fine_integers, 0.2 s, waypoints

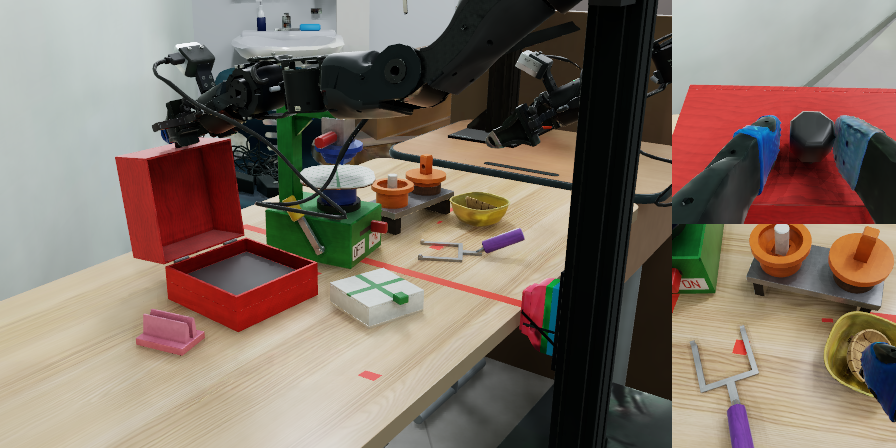R 226 -183 187, 85 13 -50, 14 -99 -1, 94. L 550 194 219, 90 -8 -42, -9 -100 1, 26. Camera -266 912 470, 56 -75 -34, -80 -60 -1
22566,-18304,18733,-26509,-1829,-15191,9436,55037,19433,21947,26037,-1087,16600,2645

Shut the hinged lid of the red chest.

22575,-18280,18742,-26498,-1827,-15194,9455,55032,19430,21879,26053,-1066,16576,2014
